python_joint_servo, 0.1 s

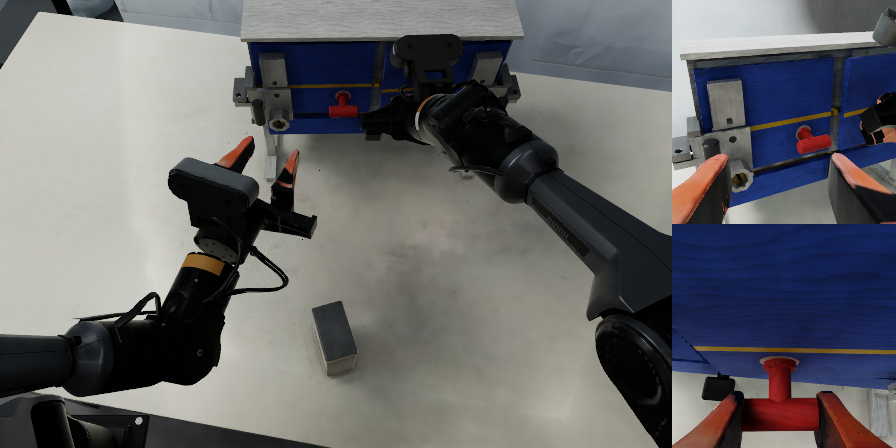R joints 27 115 -88 -23 31 35, 477 -47 167, 66 17 -73, 22 -98 -2, 40. L joints -58 84 -24 -54 -63 29, 333 118 232, 98 -20 -4, -20 -98 -2, 50. Camera 6 -3 704, 47 6 -88, 14 -99 1
right.servo_j([0.470, 2.002, -1.541, -0.399, 0.539, 0.607])
right.gripper.move(0.040)
left.servo_j([-1.017, 1.458, -0.422, -0.941, -1.107, 0.503])
left.gripper.move(0.050)

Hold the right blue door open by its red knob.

right.servo_j([0.502, 2.037, -1.610, -0.465, 0.610, 0.709])
right.gripper.move(0.036)
